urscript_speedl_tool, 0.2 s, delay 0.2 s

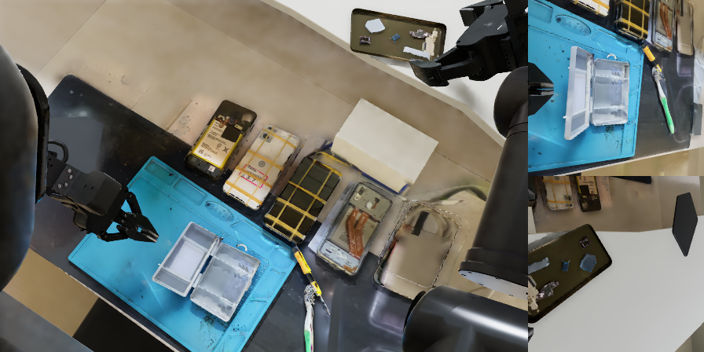R 236 605 421, -51 70 49, 70 0 72, 107. L -188 799 189, 63 71 -31, -43 0 -90, 0. Camera 872, 0 94 34, 100 0 0

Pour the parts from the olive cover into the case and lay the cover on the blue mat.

speedl(in_tool([0.002, 0.005, 0.002, 0.00, 0.00, 0.00]), a=5) # right
rq_move(0) # right
speedl(in_tool([-0.004, 0.002, -0.001, 0.00, -0.01, 0.03]), a=5) # left
rq_move(255) # left
